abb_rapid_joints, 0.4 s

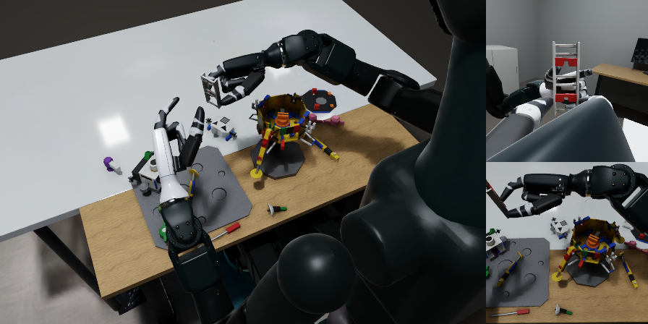R joints -72 -14 36 20 18 5 40, 428 163 356, -46 89 -6, 88 46 11, 31, tips -30 55 215, -22 102 208, -28 67 143, -46 80 131, -69 89 130. L joints -10 17 13 -28 -23 9 -3, 410 223 379, 44 -64 63, 83 56 0, 45, tips 5 59 219, 0 123 214, 16 73 153, 34 84 140, 58 94 142. Camera -140 383 901, 56 -28 -78, -45 -89 0
T_ROB_R: MoveAbsJ [-71.7,-13.7,36.2,20.3,17.7,4.6,40.5], vmax, fine, tool0;
T_ROB_R: g_MoveTo 30.7;
T_ROB_R: Set_thumb [-29.8,55.2,214.5];
T_ROB_R: Set_index [-21.9,101.8,207.7];
T_ROB_R: Set_middle [-27.9,66.7,143.0];
T_ROB_R: Set_ring [-45.8,80.1,131.0];
T_ROB_R: Set_little [-69.2,89.4,129.7];
T_ROB_L: MoveAbsJ [-10.1,16.9,13.4,-28.1,-22.5,8.6,-2.6], vmax, fine, tool0;
T_ROB_L: g_MoveTo 45.2;
T_ROB_L: Set_thumb [5.0,59.2,219.1];
T_ROB_L: Set_index [-0.1,123.2,214.1];
T_ROB_L: Set_middle [15.7,73.3,152.6];
T_ROB_L: Set_ring [34.2,84.0,140.3];
T_ROB_L: Set_little [58.2,94.3,142.2];

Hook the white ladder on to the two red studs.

T_ROB_R: MoveAbsJ [-71.1,-11.0,37.1,22.8,20.1,3.0,37.0], vmax, fine, tool0;
T_ROB_R: g_MoveTo 0.0;
T_ROB_R: Set_index [-21.9,101.7,207.7];
T_ROB_L: MoveAbsJ [-9.9,17.5,13.2,-27.8,-22.9,8.5,-2.5], vmax, fine, tool0;
T_ROB_L: g_MoveTo 52.1;
T_ROB_L: Set_thumb [5.2,60.0,219.1];
T_ROB_L: Set_index [0.0,122.8,214.1];
